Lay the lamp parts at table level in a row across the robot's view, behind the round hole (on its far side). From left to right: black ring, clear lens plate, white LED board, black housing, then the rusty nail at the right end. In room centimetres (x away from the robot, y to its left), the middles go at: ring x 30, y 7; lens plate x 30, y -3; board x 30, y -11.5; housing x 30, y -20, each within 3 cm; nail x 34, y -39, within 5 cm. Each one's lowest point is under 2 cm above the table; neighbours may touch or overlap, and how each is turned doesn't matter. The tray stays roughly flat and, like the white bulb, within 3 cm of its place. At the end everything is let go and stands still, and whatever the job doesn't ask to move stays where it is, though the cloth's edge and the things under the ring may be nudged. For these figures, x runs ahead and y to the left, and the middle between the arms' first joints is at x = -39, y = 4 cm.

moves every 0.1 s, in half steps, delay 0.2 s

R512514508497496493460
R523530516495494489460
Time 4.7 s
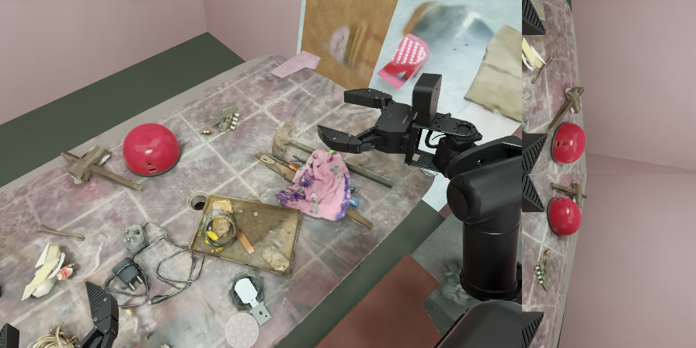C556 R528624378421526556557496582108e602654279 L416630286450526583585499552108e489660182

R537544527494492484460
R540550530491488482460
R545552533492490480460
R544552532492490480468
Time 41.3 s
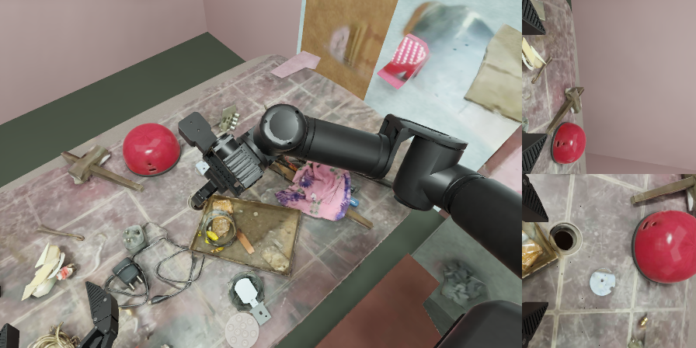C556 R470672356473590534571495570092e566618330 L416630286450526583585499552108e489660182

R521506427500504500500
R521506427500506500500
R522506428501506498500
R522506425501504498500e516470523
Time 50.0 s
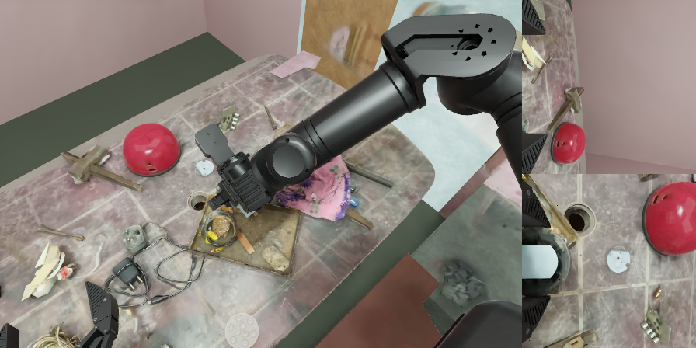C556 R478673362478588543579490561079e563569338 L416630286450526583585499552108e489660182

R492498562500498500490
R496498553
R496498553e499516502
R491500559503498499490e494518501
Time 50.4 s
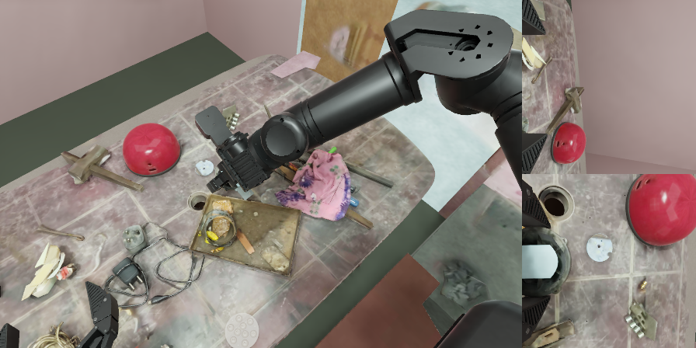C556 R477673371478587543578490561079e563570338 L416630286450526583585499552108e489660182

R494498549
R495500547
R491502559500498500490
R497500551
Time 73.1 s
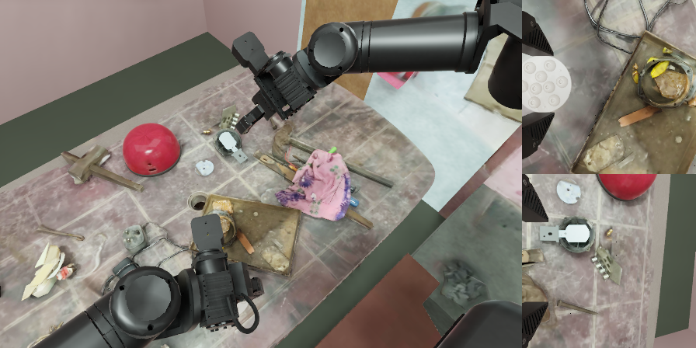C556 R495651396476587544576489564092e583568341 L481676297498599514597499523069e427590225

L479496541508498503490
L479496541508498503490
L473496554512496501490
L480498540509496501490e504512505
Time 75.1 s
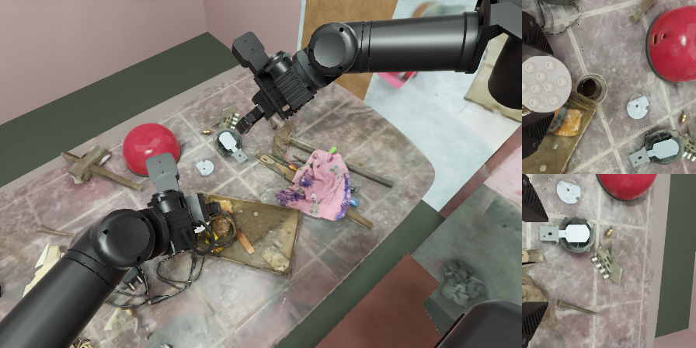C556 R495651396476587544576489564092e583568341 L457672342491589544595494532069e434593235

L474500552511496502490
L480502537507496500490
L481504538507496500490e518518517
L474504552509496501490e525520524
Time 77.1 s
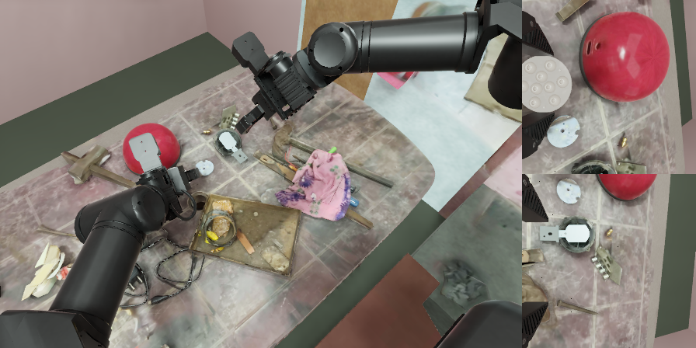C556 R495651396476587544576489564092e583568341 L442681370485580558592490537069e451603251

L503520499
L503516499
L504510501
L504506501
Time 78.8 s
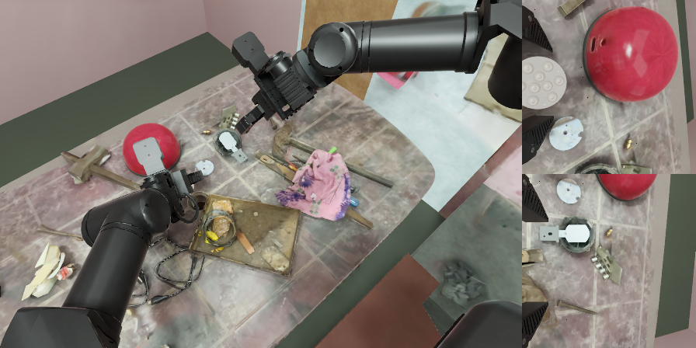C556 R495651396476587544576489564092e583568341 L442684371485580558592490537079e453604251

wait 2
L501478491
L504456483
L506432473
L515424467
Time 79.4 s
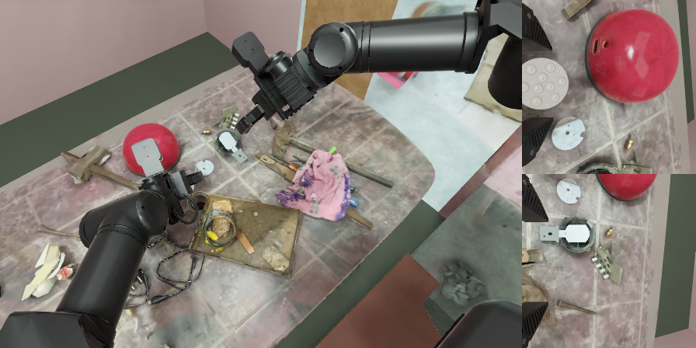C556 R495651396476587544576489564092e583568341 L442681368485580557592490538080e449603249

L512452479
L509480497
L503498499
hold
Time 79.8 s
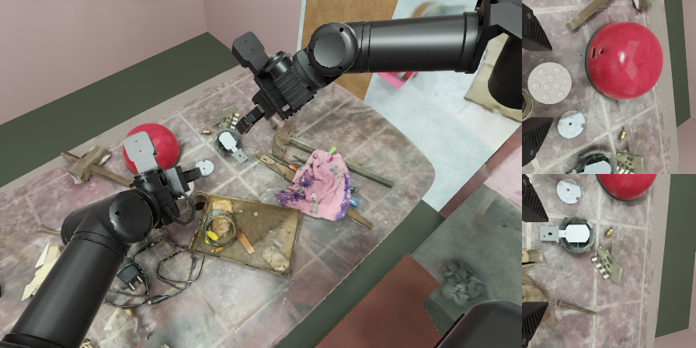C556 R495651396476587544576489564092e583568341 L444672364486580558592490537080e441600243

hold
L515500486496498502517
L529502471491496503517
L547504462487496501514
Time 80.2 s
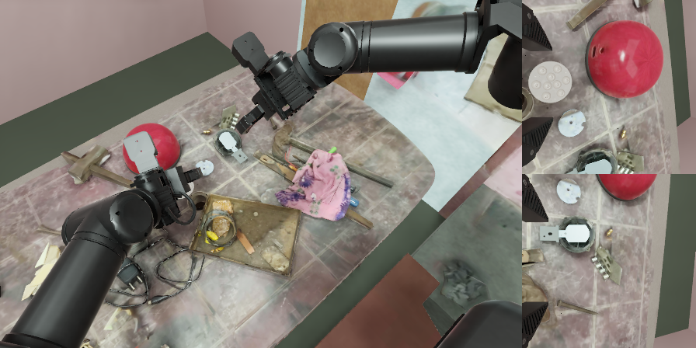C556 R495651396476587544576489564092e583568341 L445672362484581556592492539087e441600242

L553506454484496499506
L557508452484496499500
L556506453486496500500
L557510452486496500500
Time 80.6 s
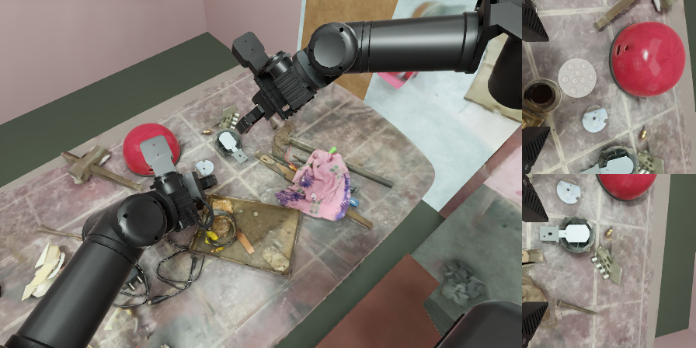C556 R495651396476587544576489564092e583568341 L454673352481587546590497543097e440602241

L557512452484496502500e508530498
L552516455486496500500e512530501
L552516465488498497500
L538512473490498500500
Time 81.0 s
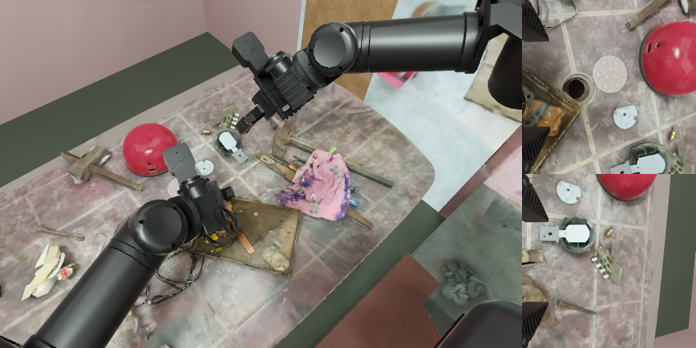C556 R495651396476587544576489564092e583568341 L463675344479591536589502546097e441604241

L523506487
L521508487496498499500
L517510485493498500500
L523512484
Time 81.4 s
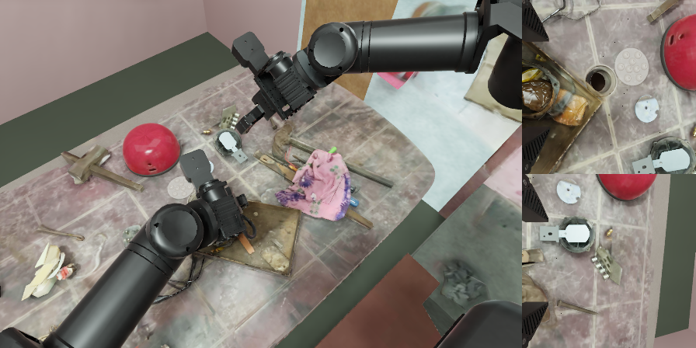C556 R495651396476587544576489564092e583568341 L468677339478593531588505548097e443607242

L515510488496500499500
L513510487e499486504
L512508489497498501500e500480507
L508504491496500502500
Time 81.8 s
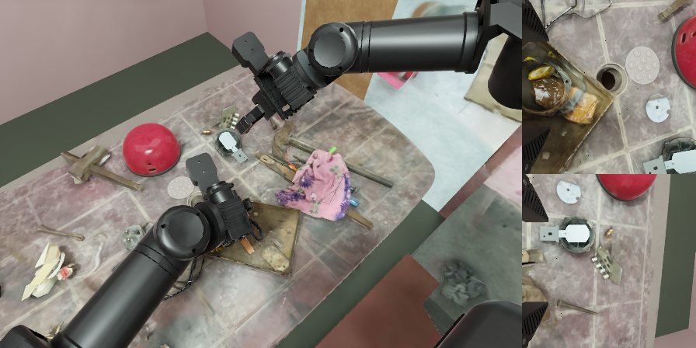C556 R495651396476587544576489564092e583568341 L471678337479594528587506548097e443607242

L508504491
L507502497
L506502499
hold
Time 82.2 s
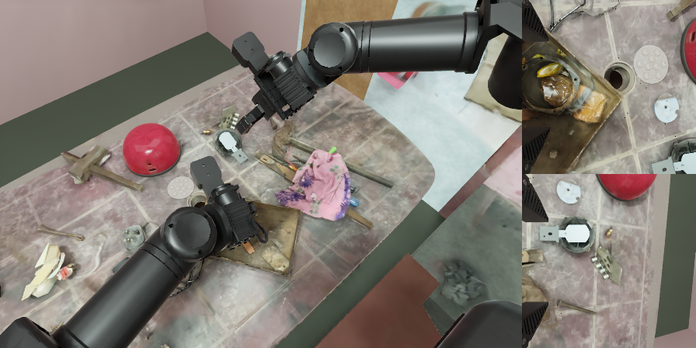C556 R495651396476587544576489564092e583568341 L472679335478594526587507548097e443605243

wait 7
L499514502502498501500
L496524502
L500522500
L496516502
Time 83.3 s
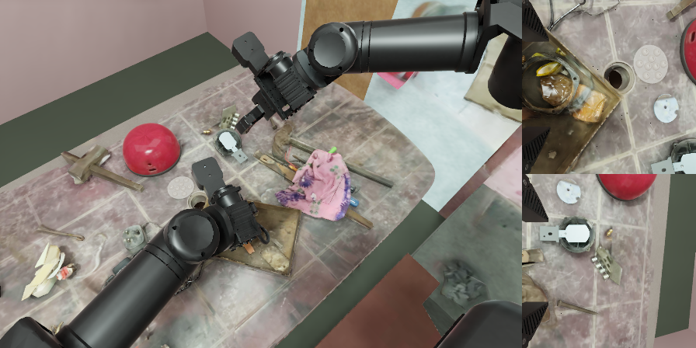C556 R495651396476587544576489564092e583568341 L473681336477594527587507549097e443606243

L498516503
L497518501e499494502
L496516502e501492503
L492510504
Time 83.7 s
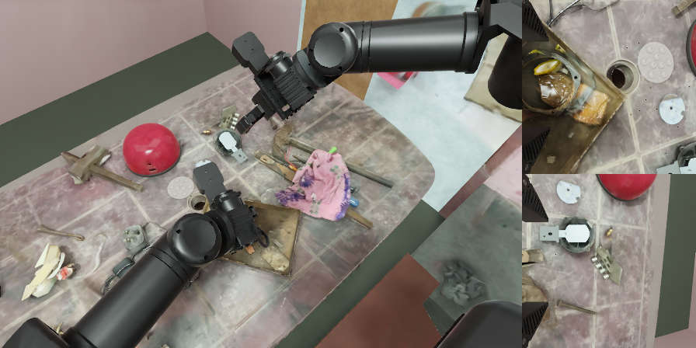C556 R495651396476587544576489564092e583568341 L473685336477594526587507549097e444607243

L494510505
L497510505
L497506501
L497502501
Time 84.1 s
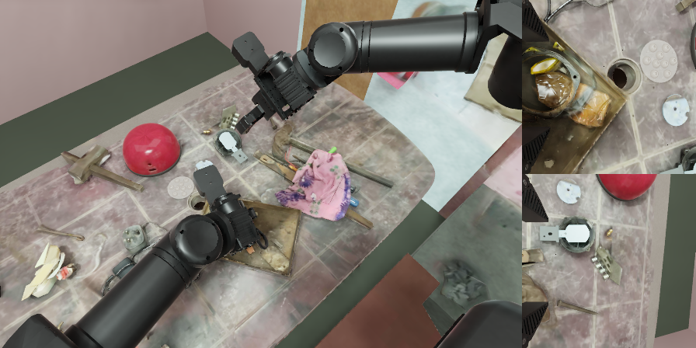C556 R495651396476587544576489564092e583568341 L472687336477594527587507549097e444607244

hold
hold
L499500502502500501460
L499500502502500501460
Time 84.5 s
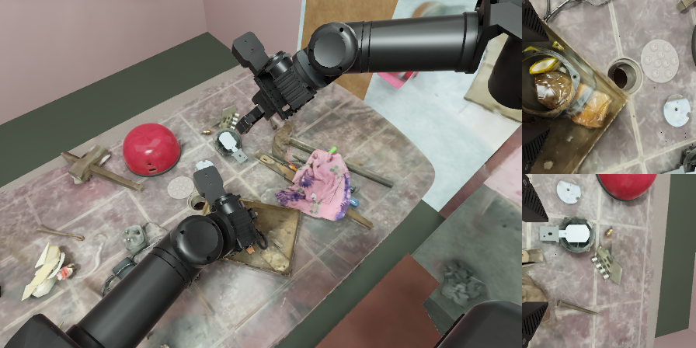C556 R495651396476587544576489564092e583568341 L472687336477594527587508549097e445607244

L501502498501500498466
L495504497498500499480
L495504497497500501480
L495504497499500502480
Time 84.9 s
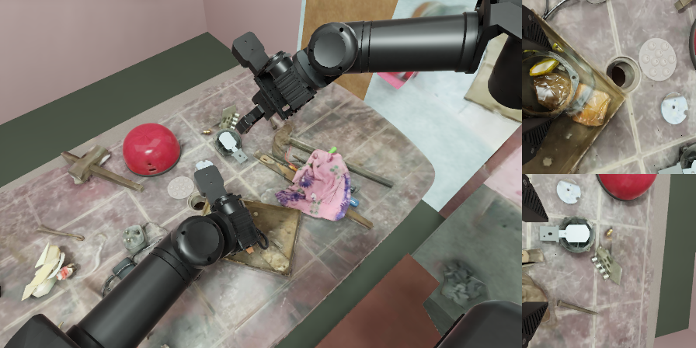C556 R495651396476587544576489564092e583568341 L472687337478593528587506549078e444607244

L494482498
L492462497
L491446503
L492442509
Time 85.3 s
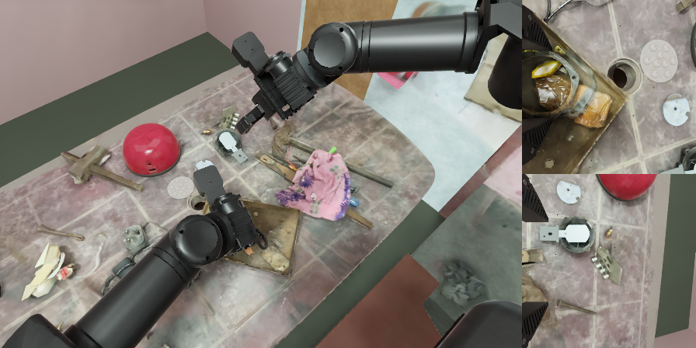C556 R495651396476587544576489564092e583568341 L471685336477594526587508549078e444606243

L496462507
L497482505
L499494502
L498496503
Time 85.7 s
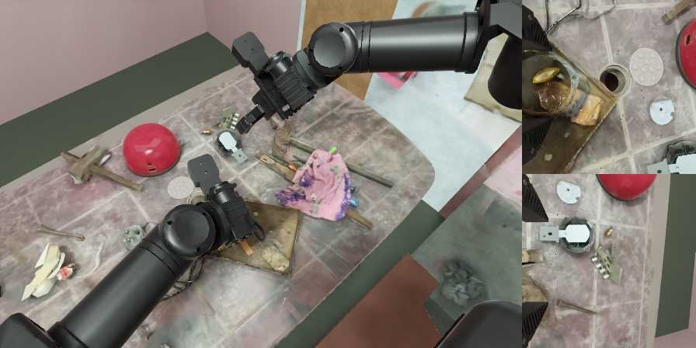C556 R495651396476587544576489564092e583568341 L471678336477594527587508549078e442603243

L499494502
L499494502
L499496502
hold
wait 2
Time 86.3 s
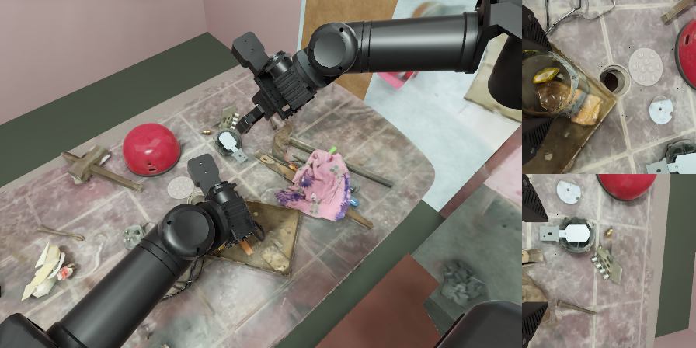C556 R495651396476587544576489564092e583568341 L470678336477593527587507549078e442602243

L482498509503500499490
L462498517506500499490
L438498523507500500490
L432500526507502500490
L427500526506502502490
L427500526506502502490
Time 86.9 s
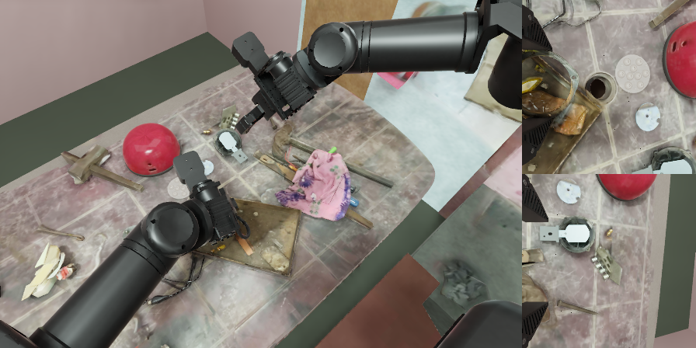C556 R495651396476587544576489564092e583568341 L461677341478592532588504547078e440601242

L429500527506502502490
L425500524506500502490
L427502526507500500490
L429502527507502500490e503502502
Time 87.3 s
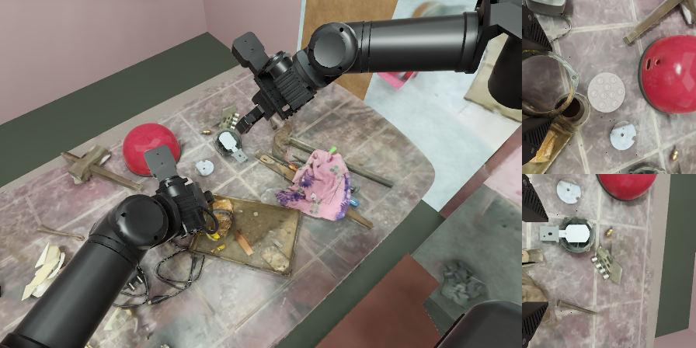C556 R495651396476587544576489564092e583568341 L447677347479590537589502546078e440599241

L428502524506502502490e507502507
L437502525507500497490
L438512523507502500490
L442516521506502502490
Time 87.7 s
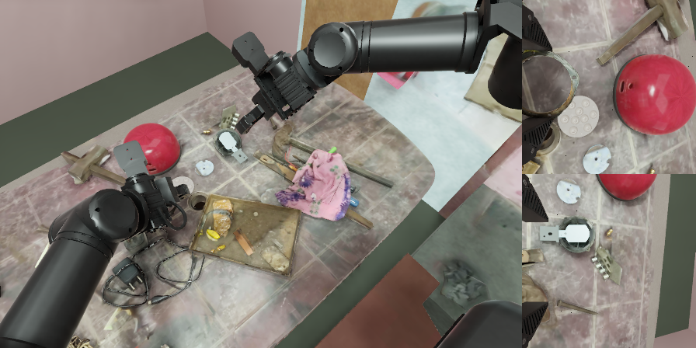C556 R495651396476587544576489564092e583568341 L432677353480588544590498544078e441598243

L461518512
L476522508
L484528506
L489532502
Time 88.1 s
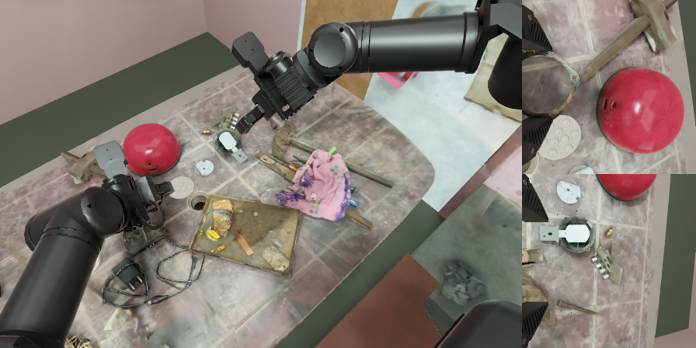C556 R495651396476587544576489564092e583568341 L425679356480587546590498543078e443598245

L494524498
L497518498
L500518500
L503524499
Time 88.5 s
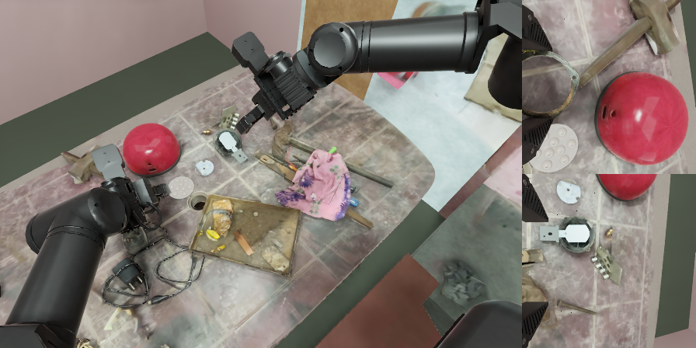C556 R495651396476587544576489564092e583568341 L422683357480587546590498544078e446599248

L501522498e507518500
L501522498e506518499
L507522500
L507516500
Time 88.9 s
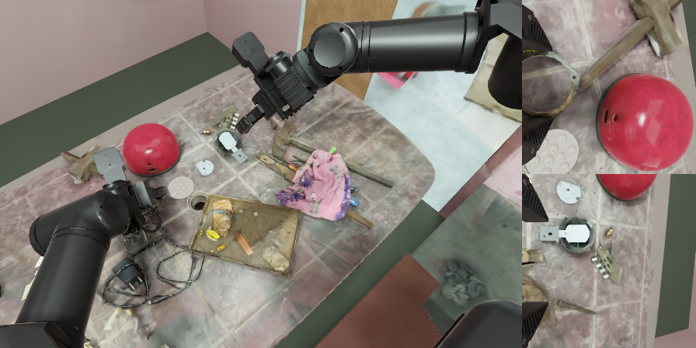C556 R495651396476587544576489564092e583568341 L422686357479586546590499544078e448601249

L503510499
L503506499
L504506498
L504506498
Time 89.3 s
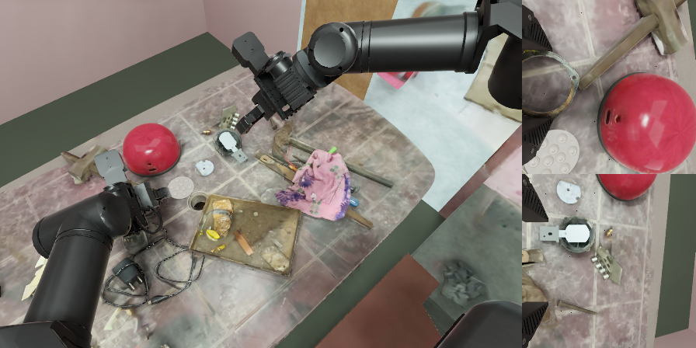C556 R495651396476587544576489564092e583568341 L422687357480587546590498544078e449602249

L502506497
L501504498
hold
hold
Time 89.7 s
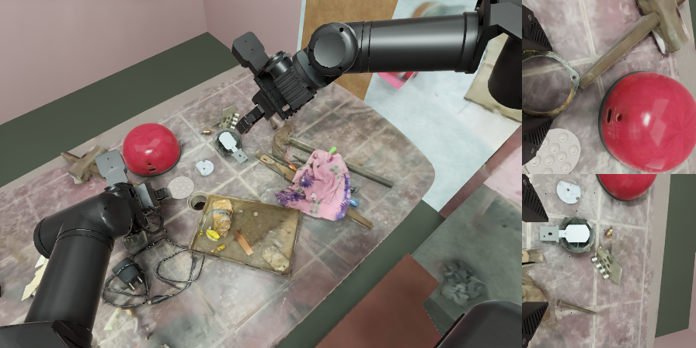C556 R495651396476587544576489564092e583568341 L422688357480587545590498544078e449602249

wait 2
L500500500502500501517
L500500500502500501517
L499500497501500498515
L500498500501500498507
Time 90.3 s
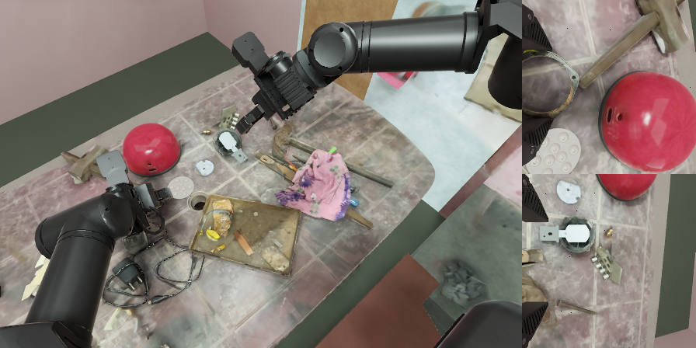C556 R495651396476587544576489564092e583568341 L422688357479586546590498543087e449603249

hold
hold
hold
hold
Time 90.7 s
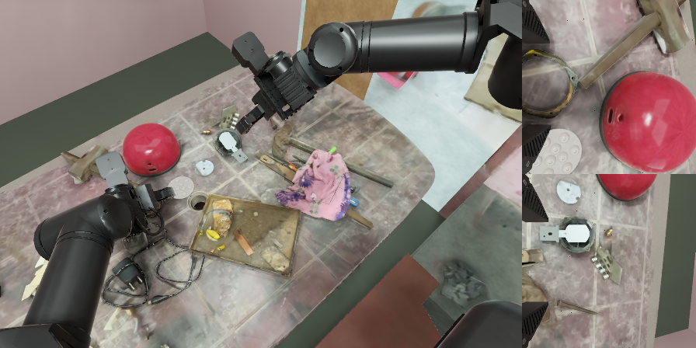C556 R495651396476587544576489564092e583568341 L423688357480586546590498543094e448603248

L502482494
L503464488
L506438473
L514424461
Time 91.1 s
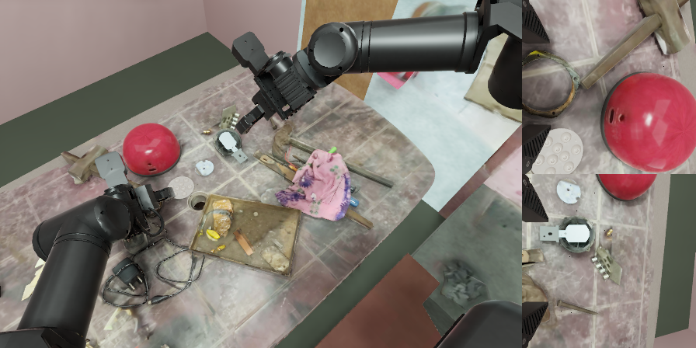C556 R495651396476587544576489564092e583568341 L422685355480587545590498544094e444602244

L515420450
L519422447
L515424445
L517422446e464496439
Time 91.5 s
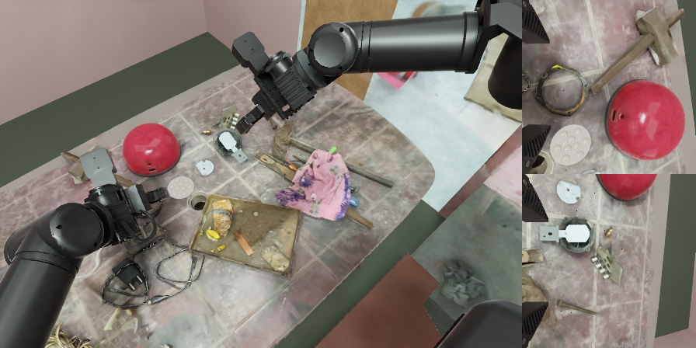C556 R495651396476587544576489564092e583568341 L424669343480587545590498544094e432598231

L517422444e470496441
L519426443
L511458466
L503480495
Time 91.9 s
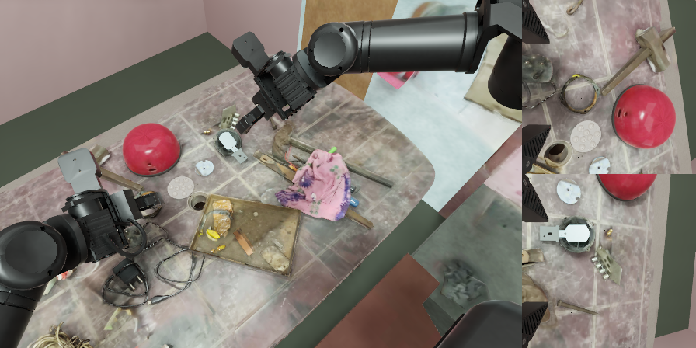C556 R495651396476587544576489564092e583568341 L427657332480587545590498544094e426596222

L502498501
hold
hold
hold
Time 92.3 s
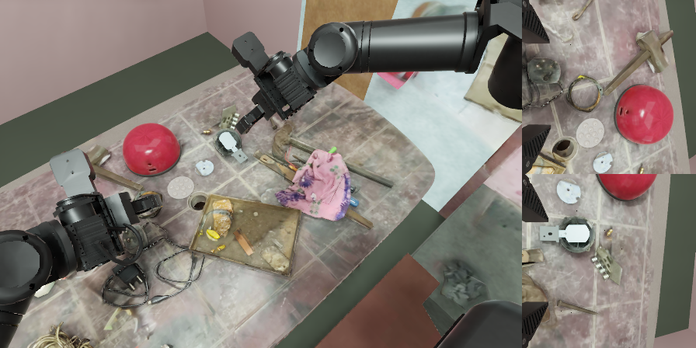C556 R495651396476587544576489564092e583568341 L427654331480586546590497544094e425596218

hold
hold
hold
hold
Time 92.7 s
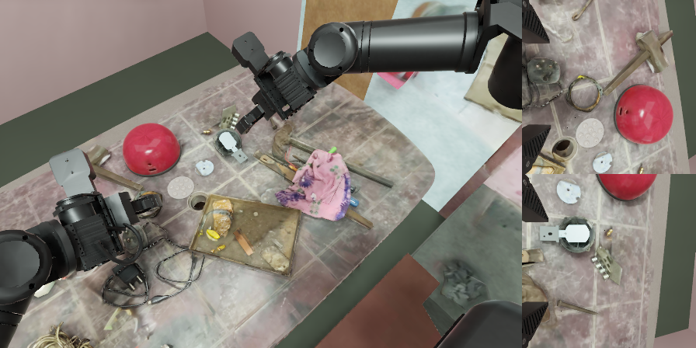C556 R495651396476587544576489564092e583568341 L427654331480586546590498544094e425595218

hold
hold
hold
hold
